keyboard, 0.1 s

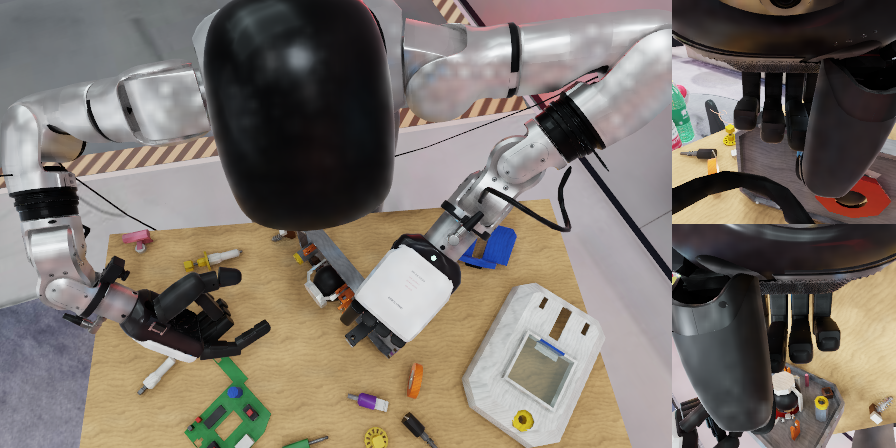R -124 585 132, 91 -12 39, 35 71 -61, 73, tips 9 63 197, -10 195 197, -14 78 131, -32 80 122, -51 87 115. L 50 587 135, -34 87 37, 73 -1 68, 6, tips -59 -113 197, -69 -155 184, -50 -79 119, -66 -79 108, -83 -84 96. Camera 895, 0 92 40, 100 0 0

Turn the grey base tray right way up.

R> x3 L> x6
